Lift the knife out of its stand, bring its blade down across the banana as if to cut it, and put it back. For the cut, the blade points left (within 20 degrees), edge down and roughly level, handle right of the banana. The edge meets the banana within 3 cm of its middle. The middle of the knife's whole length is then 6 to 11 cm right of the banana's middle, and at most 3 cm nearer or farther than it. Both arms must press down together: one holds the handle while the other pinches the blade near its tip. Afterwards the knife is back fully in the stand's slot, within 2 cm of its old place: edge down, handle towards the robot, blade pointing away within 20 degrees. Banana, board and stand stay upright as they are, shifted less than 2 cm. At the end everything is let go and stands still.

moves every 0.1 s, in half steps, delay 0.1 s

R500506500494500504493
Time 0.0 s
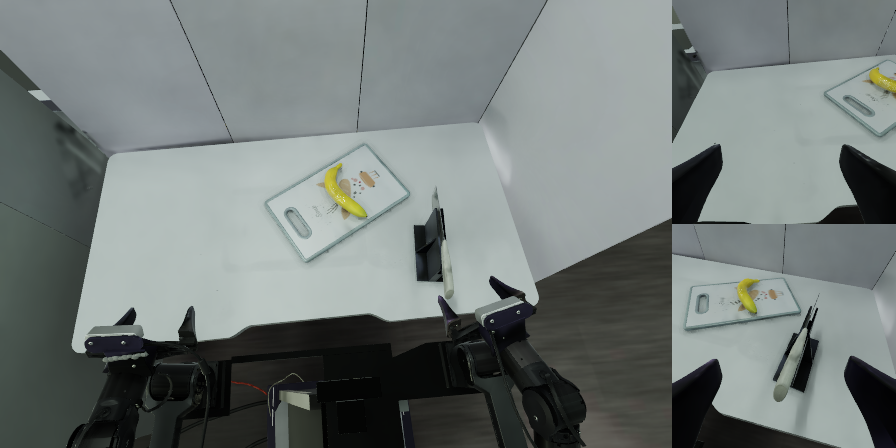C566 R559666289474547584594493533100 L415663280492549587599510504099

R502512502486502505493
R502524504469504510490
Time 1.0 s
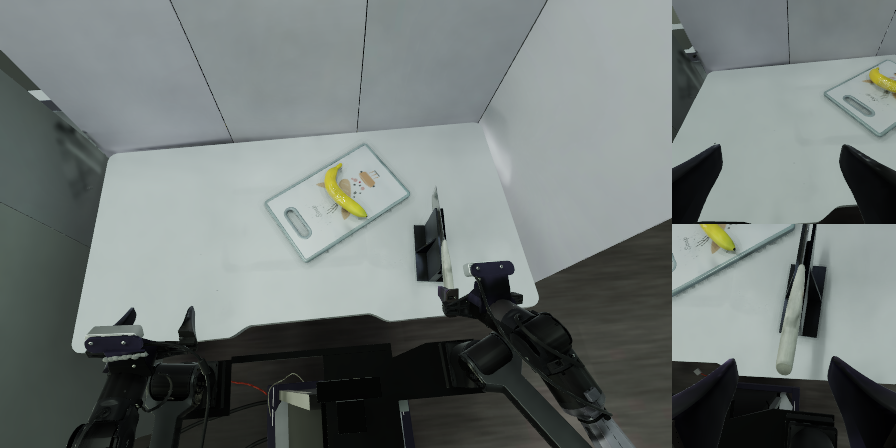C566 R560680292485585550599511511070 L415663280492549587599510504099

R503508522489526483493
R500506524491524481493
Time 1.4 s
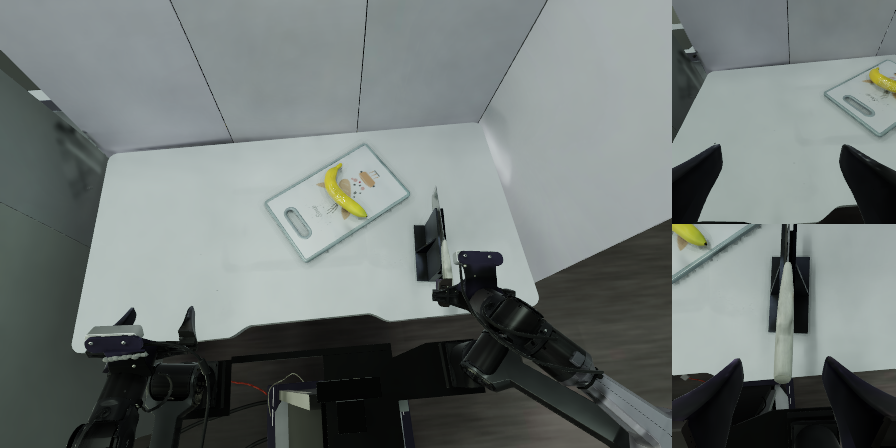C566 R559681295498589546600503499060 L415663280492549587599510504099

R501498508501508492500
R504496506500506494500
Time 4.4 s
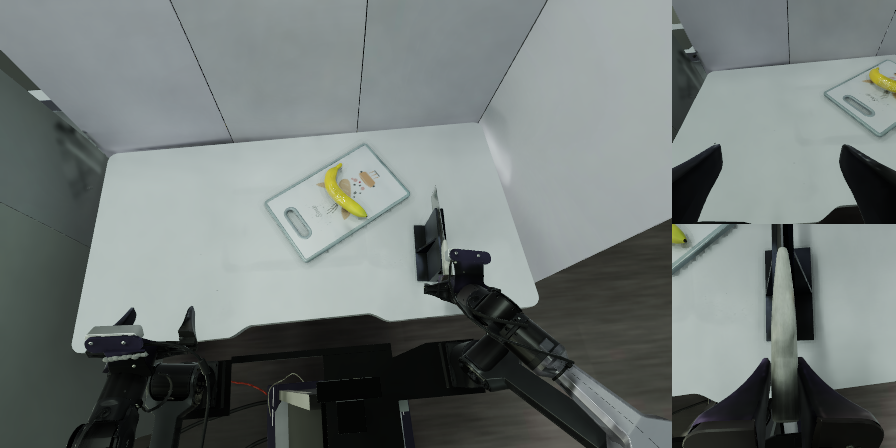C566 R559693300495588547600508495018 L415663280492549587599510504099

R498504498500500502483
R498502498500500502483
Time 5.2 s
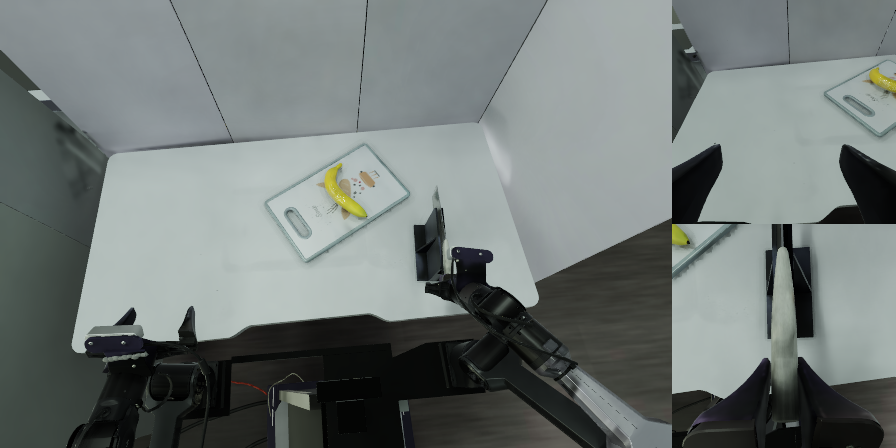C566 R559690299495589545600508495018 L415663280492549587599510504099

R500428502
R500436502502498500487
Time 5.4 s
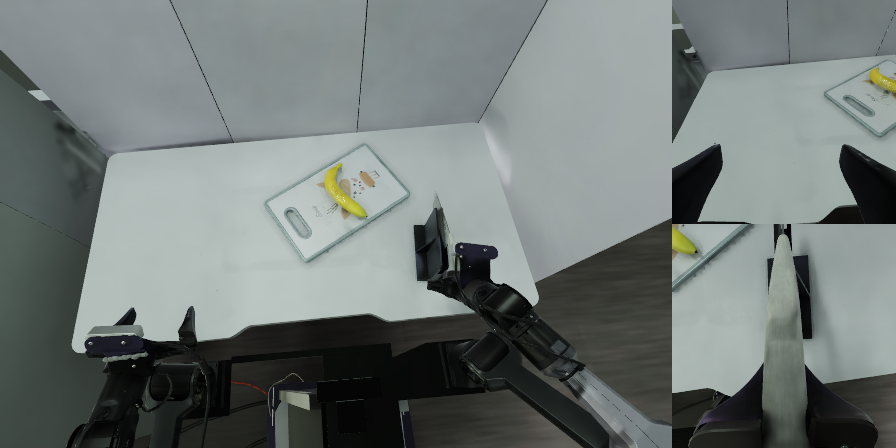C566 R559684299495589545599508494011 L415663280492549587599510504099

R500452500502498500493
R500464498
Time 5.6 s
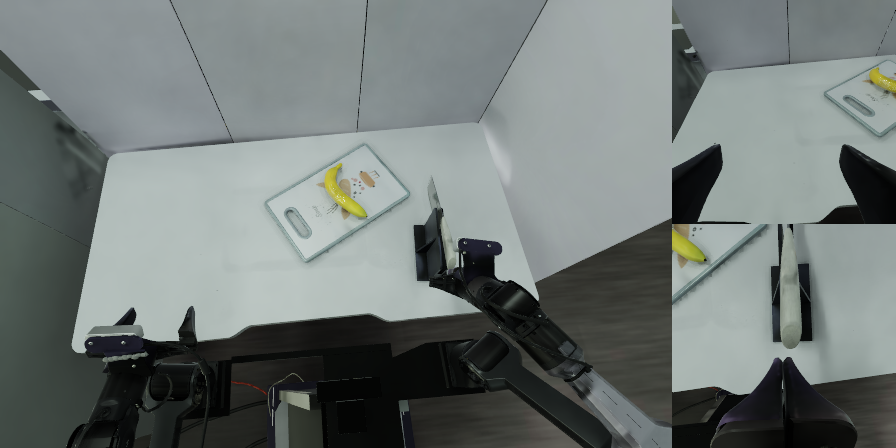C566 R558680300495588546599509495000 L415663280492549587599510504099

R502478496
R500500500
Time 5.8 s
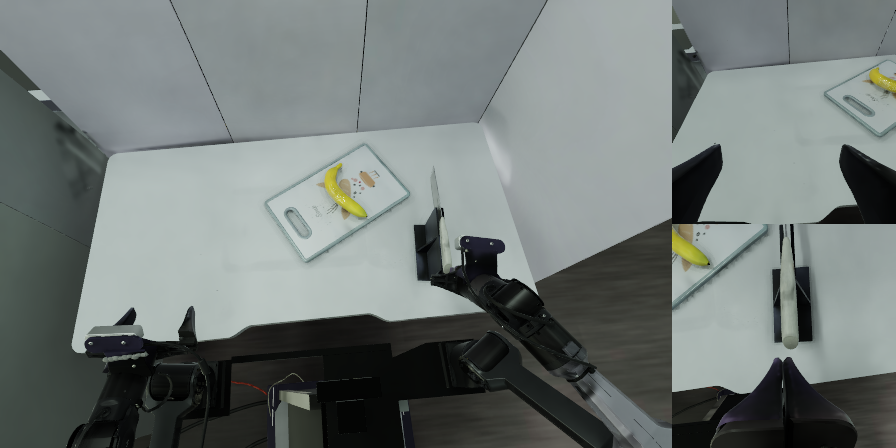C566 R558677300495588546599509495000 L415663280492549587599510504099

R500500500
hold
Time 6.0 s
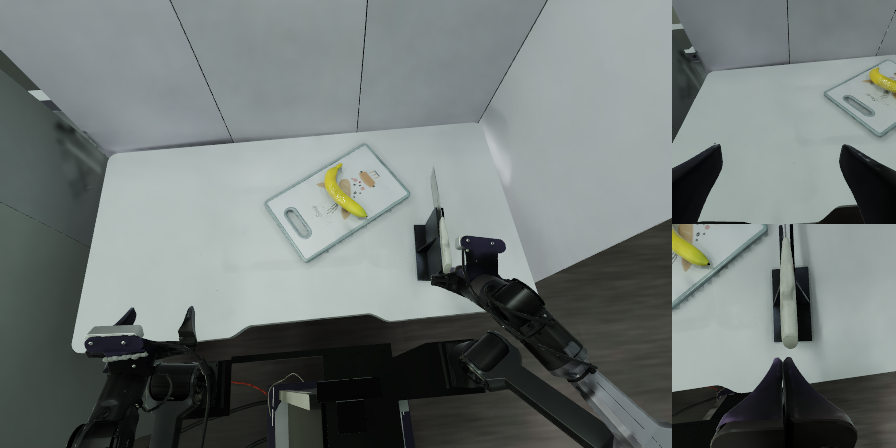C566 R559678300495589546600508495000 L415663280492549587599510504099

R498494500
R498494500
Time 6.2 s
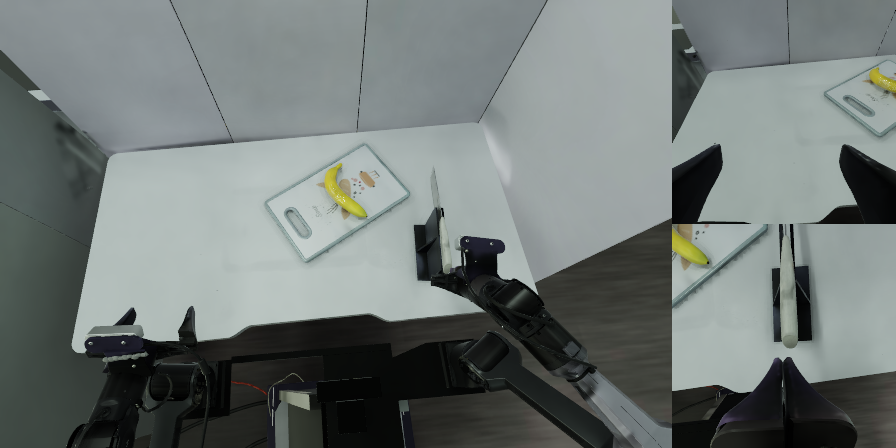C566 R559678299495589546600508495000 L415663280492549587599510504099

R501496516500500498540
R502496532500500494540
R503496554503500490540
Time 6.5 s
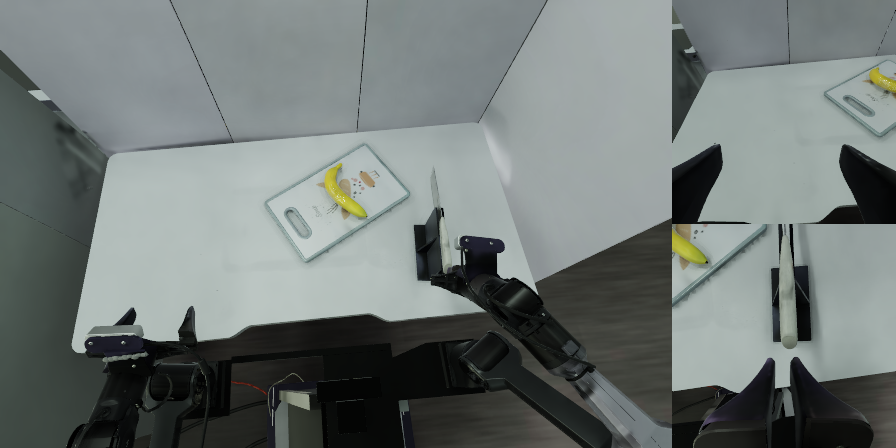C566 R559679300496589545600507495021 L415663280492549587599510504099

R502492570503498488525
R502490564505498490511
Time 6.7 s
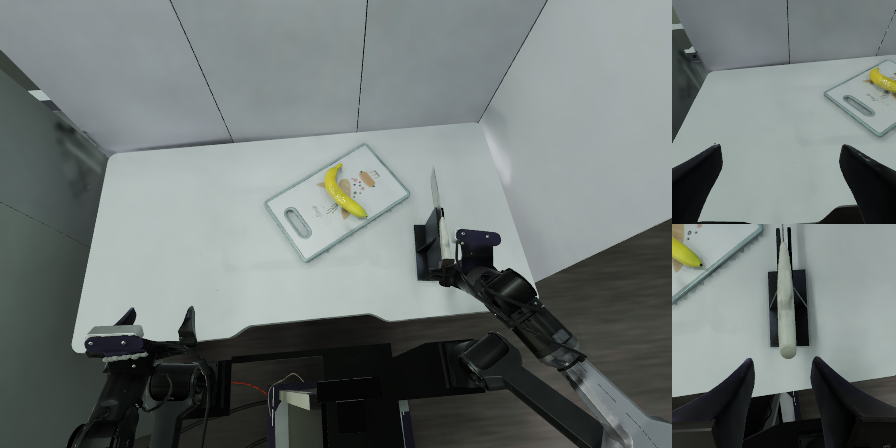C566 R559679304498590544600505494049 L415663280492549587599510504099

R505490554504498492500
R504490532504498494500
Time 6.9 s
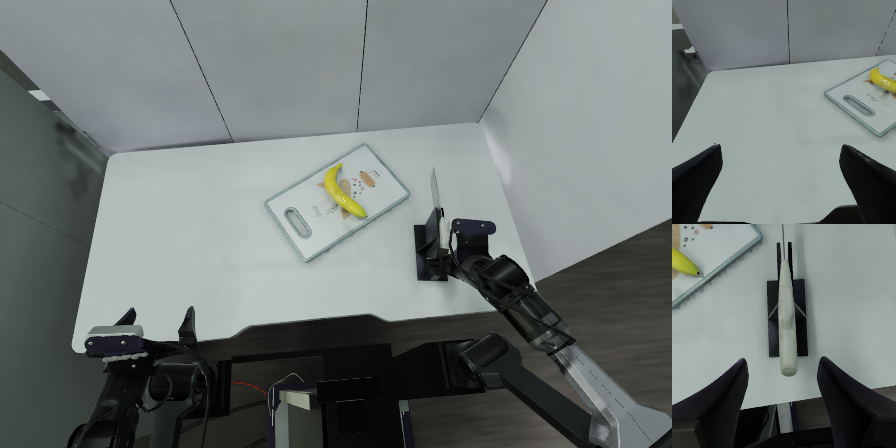C566 R559679309500590544600502495055 L415663280492549587599510504099

R503490520
R503488512
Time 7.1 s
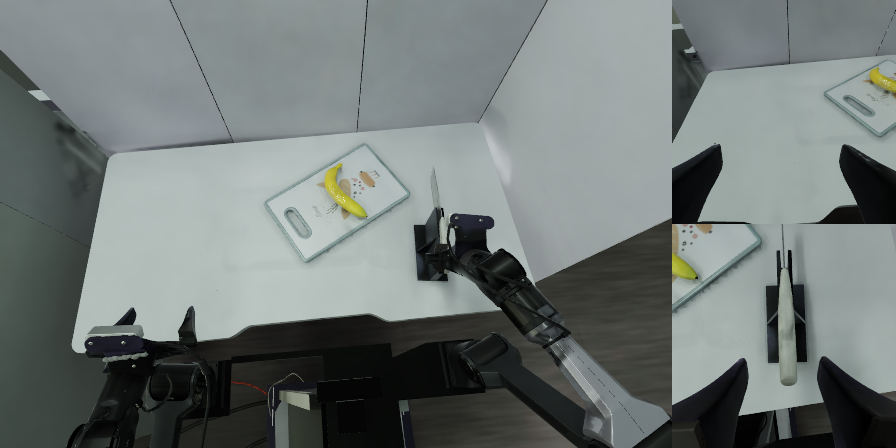C566 R559680311501590544600501495055 L415663280492549587599510504099

R503488510
R503488508
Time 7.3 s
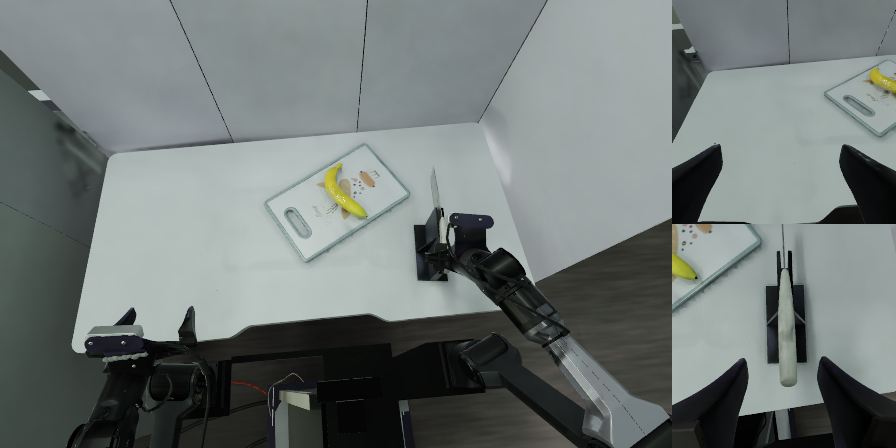C566 R559680311501590544600501495055 L415663280492549587599510504099

R501488508
R502490506
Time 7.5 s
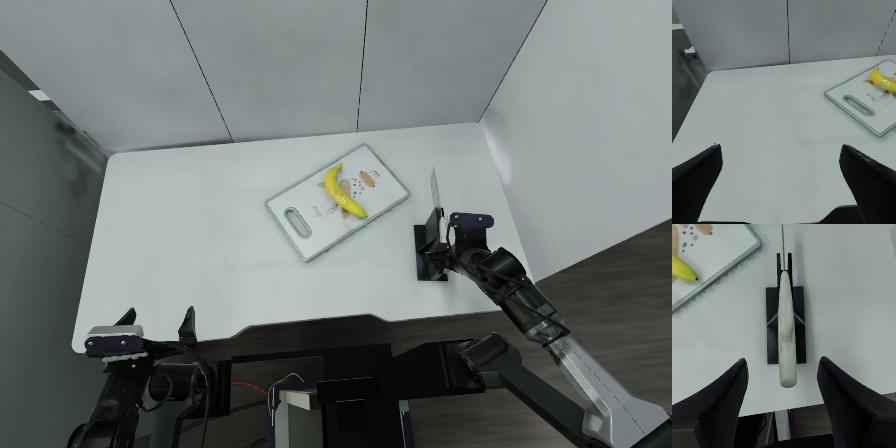C566 R559679312501589545600501495055 L415663280492549587599510504099

R502496504
hold
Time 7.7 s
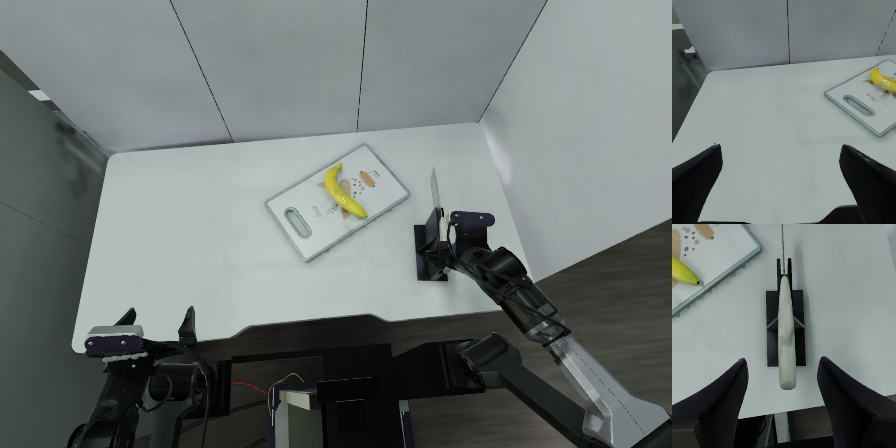C566 R559678312502589546600500495055 L415663280492549587599510504099

hold
hold
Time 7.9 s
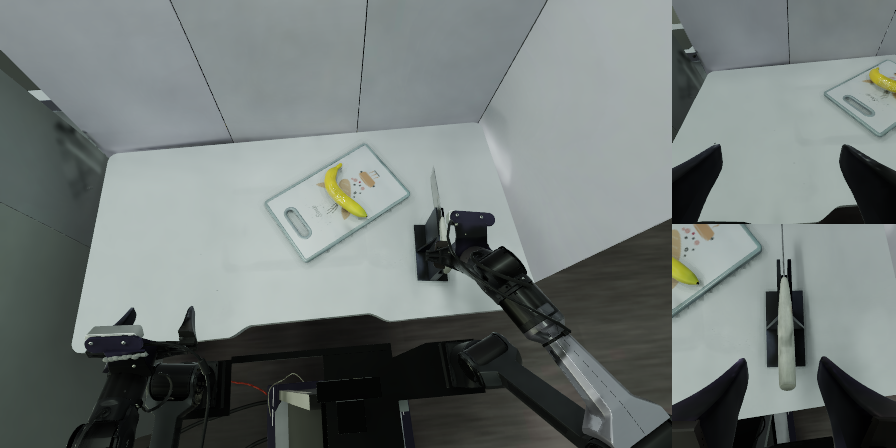C566 R559678312502589546600500496055 L415663280492549587599510504099

R502514506
R503528510
R503542512
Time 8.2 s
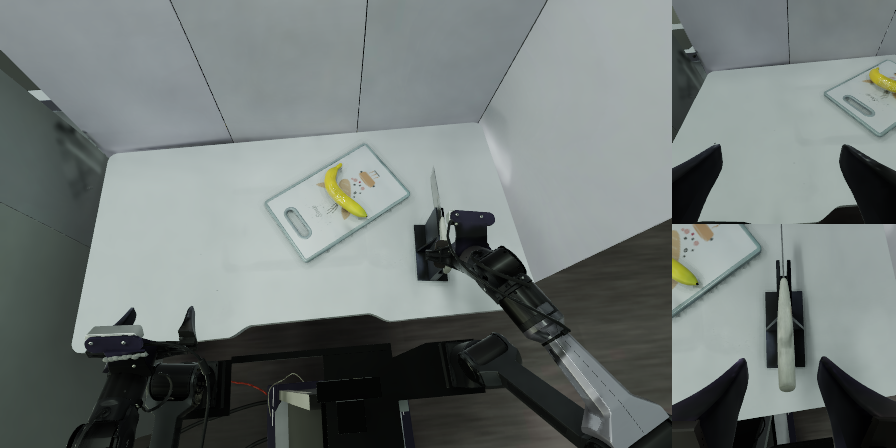C566 R559679313502589546600500495055 L415663280492549587599510504099

R503550512
R503546510
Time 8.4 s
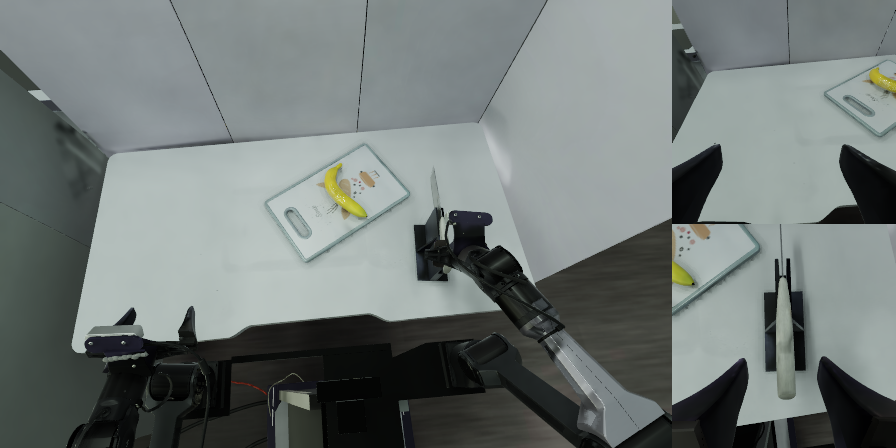C566 R560682314502589546600500495055 L415663280492549587599510504099

R502542506
R502534504
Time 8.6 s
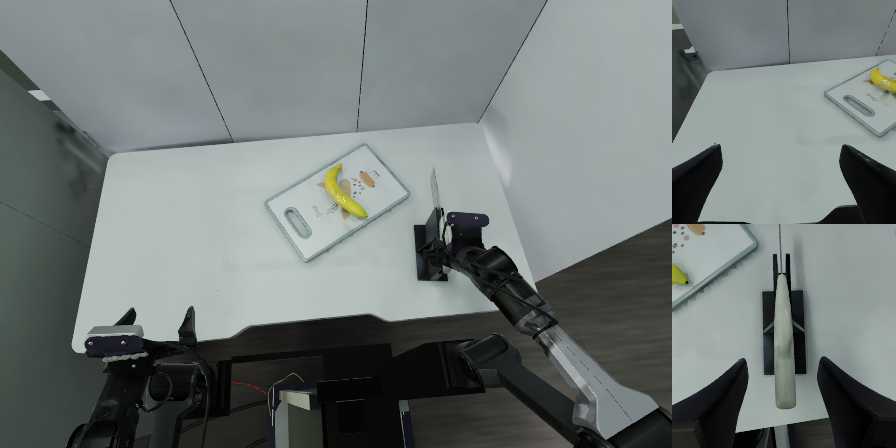C566 R560686315502589546600500495055 L415663280492549587599510504099

R502530502
R500524500
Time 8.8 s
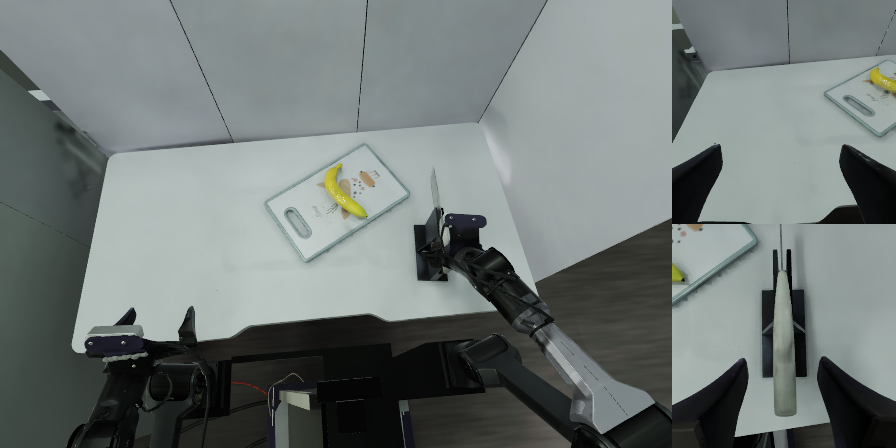C566 R560688316502589546600500496055 L415663280492549587599510504099

R500520498
R500514498
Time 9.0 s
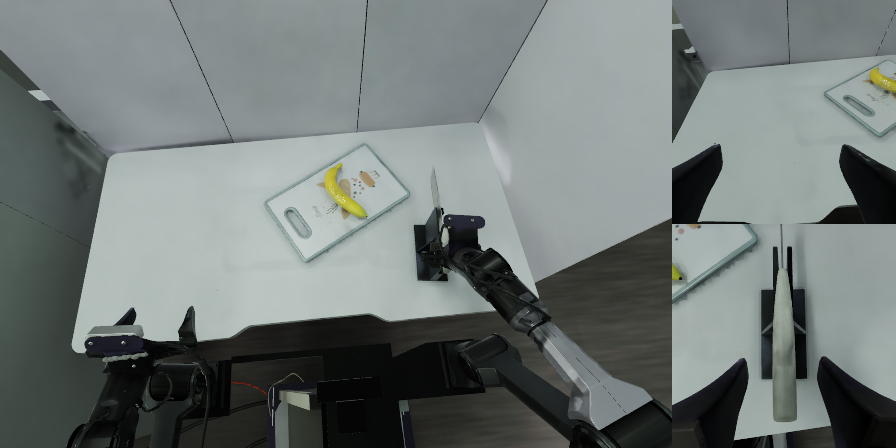C566 R560690316502589546600499497055 L415663280492549587599510504099

R500508498
R500506496
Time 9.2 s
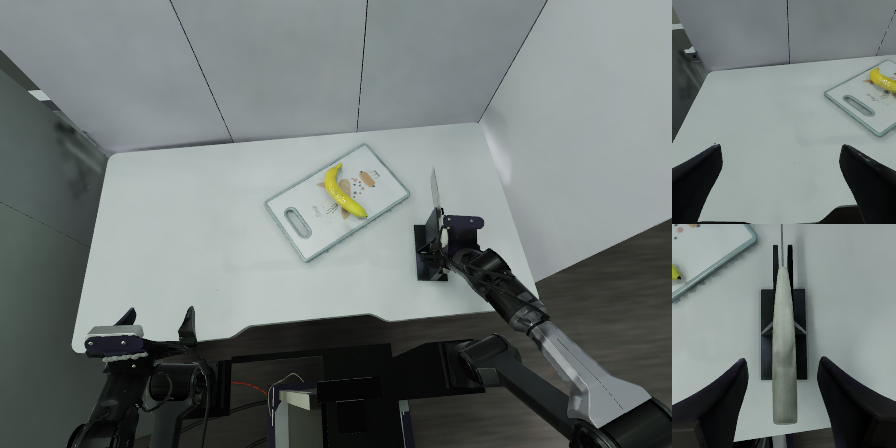C566 R560690316502589547600499497055 L415663280492549587599510504099

R502506496
R502506496
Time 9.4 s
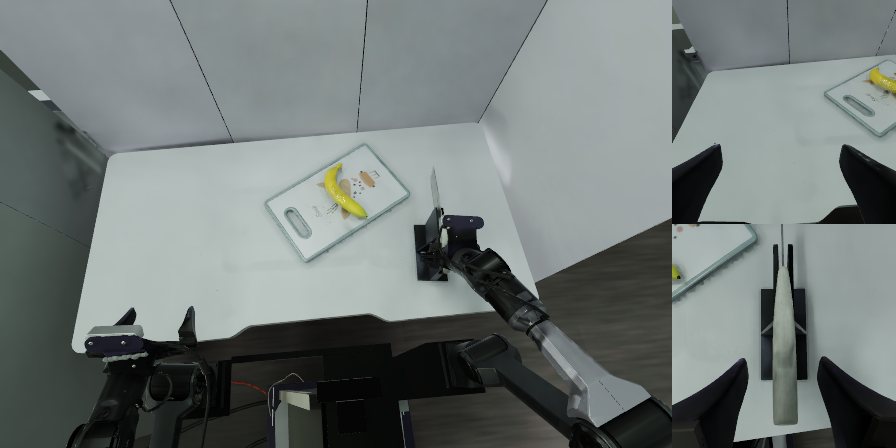C566 R560690316502589546600499497055 L415663280492549587599510504099

R500506496
R500504498
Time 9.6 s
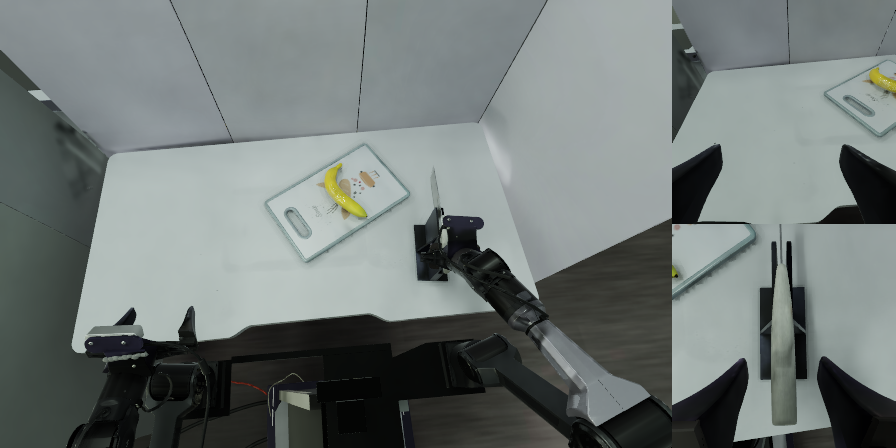C566 R560691316502589546600499496055 L415663280492549587599510504099

hold
hold
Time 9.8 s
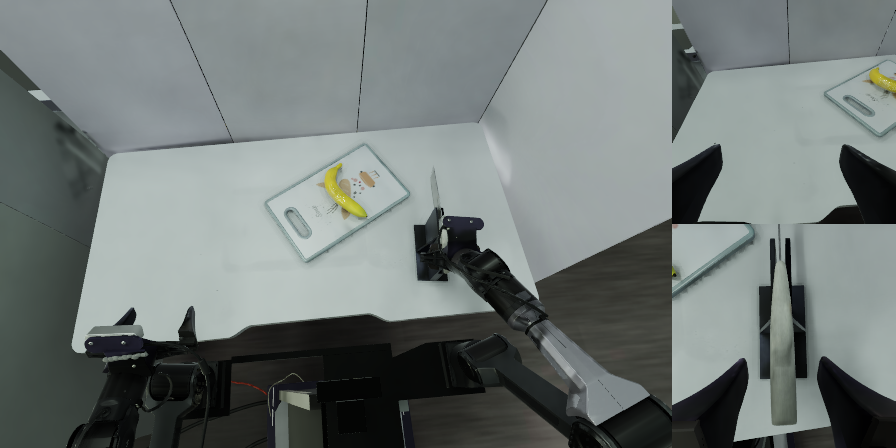C566 R560691316502589545600499496055 L415663280492549587599510504099

hold
R500502500
R500504500
hold
